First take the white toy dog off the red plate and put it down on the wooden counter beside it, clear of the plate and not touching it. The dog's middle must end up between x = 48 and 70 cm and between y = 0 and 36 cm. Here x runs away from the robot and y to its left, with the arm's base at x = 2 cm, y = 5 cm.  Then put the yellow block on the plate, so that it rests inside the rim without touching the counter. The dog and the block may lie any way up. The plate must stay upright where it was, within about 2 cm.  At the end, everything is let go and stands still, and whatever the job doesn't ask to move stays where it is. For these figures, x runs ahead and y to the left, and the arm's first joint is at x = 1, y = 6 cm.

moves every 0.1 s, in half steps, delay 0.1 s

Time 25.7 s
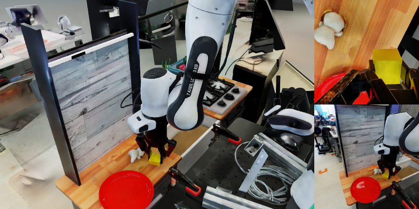C534 R498675418500600500596500472041e552513401

R494504504
R494502504
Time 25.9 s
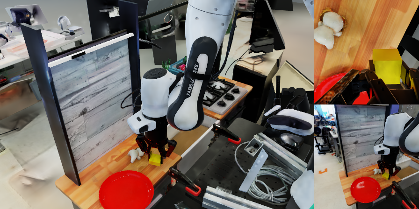C534 R498675418501600500596499472041e552513401

R495502502
hold
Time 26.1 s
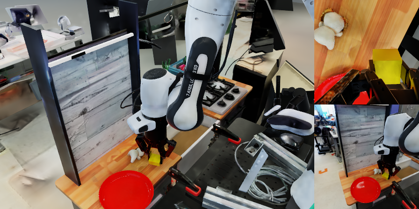C534 R498675419500600500596500471041e551514401

hold
hold
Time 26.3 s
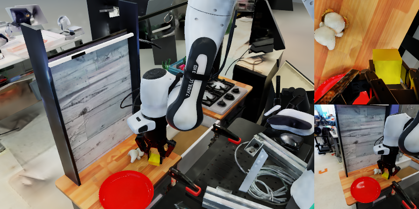C534 R498675419500600500596500471041e551514401

hold
R479500479
R460500459
R442500440
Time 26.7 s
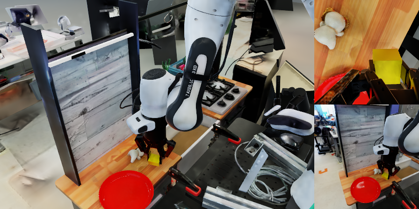C534 R497675418500600500596500472041e551514401

R432500428
R433500431
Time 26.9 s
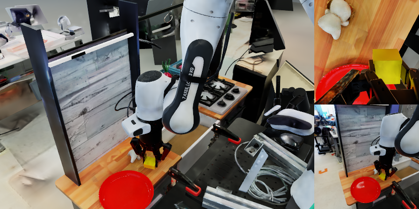C534 R492675413499600500596501473041e548514399

R435502432
R438502435
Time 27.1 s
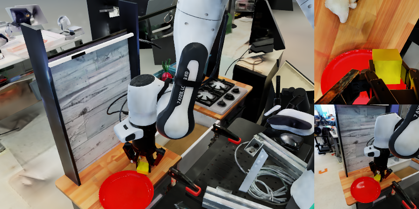C534 R487675408499600500596501473041e545515396

R440502439500504496490
R448516447500504496490
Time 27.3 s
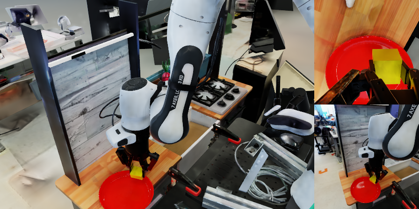C534 R482675402498600500596501473041e543516393

R456526457502506496490
R465534466502506496490
